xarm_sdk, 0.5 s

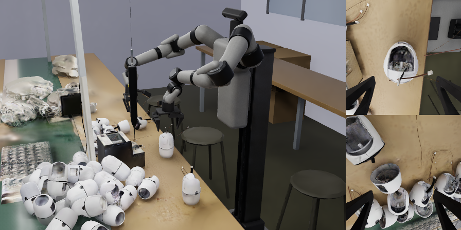R 420 -319 130, 14 27 -95, 10 95 28, 89. L 329 19 144, 0 -5 -100, -100 3 0, 89. Camera 930 1692 857, -33 -88 -34, -94 35 0
right.set_servo_cartesian([420.4, -319.2, 130.4, 163.4, 6.4, 172.3])
right.set_gripper_position(838)
left.set_servo_cartesian([329.3, 19.2, 144.3, -179.8, -3.1, -91.7])
left.set_gripper_position(839)

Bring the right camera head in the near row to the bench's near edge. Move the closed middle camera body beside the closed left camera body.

right.set_servo_cartesian([424.3, -332.7, 126.1, 165.6, 9.6, 177.3])
right.set_gripper_position(849)
left.set_servo_cartesian([330.3, 13.2, 143.0, -179.6, 3.1, -93.9])
left.set_gripper_position(847)
